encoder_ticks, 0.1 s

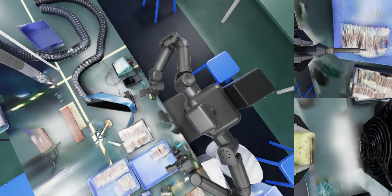R joints 73 -57 -40 -146 -115 39 -59, 162 -333 115, 19 -3 -98, -22 -97 -1, 60. L joints -46 75 -72 -132 152 29 52, 238 131 150, -8 -46 -88, 10 -89 45, 21. Camera 341 -102 1505, -9 -16 -98, -85 52 0
2881,1402,1589,390,745,2497,1377,60,1520,2900,1230,547,3772,2377,2645,21

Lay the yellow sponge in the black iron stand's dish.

2973,1407,1538,440,813,2453,1482,56,1520,2900,1230,547,3772,2377,2645,0
